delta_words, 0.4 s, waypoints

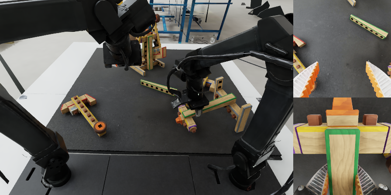R 208 466 470, 24 97 8, -22 -2 98, 31. L -69 253 482, 0 73 68, 100 -6 7, 63. Camera 557, 0 64 77, 100 -1 0

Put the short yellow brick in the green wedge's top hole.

R down 14 near 10 tipnear 1 ccw 1 tipright 2 close 12 L down 2 tipaway 0 open 1
